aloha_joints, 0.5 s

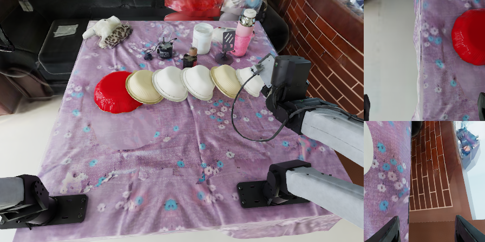R joints 7 54 23 4 42 -48, 295 -388 166, 74 -58 -34, -1 -50 86, 51. L joints 14 76 98 -84 6 12, 272 358 307, 48 1 -88, 1 -100 0, 98. Camera -101 -13 561, 55 -8 -83, -8 -100 5
[0.243, 1.328, 1.714, -1.462, 0.108, 0.203, 0.99, 0.116, 0.949, 0.408, 0.070, 0.729, -0.833, 0.52]

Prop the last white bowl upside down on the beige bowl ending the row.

[0.243, 1.328, 1.714, -1.462, 0.108, 0.203, 1.00, 0.076, 0.917, 0.450, 0.033, 0.701, -0.805, 0.53]
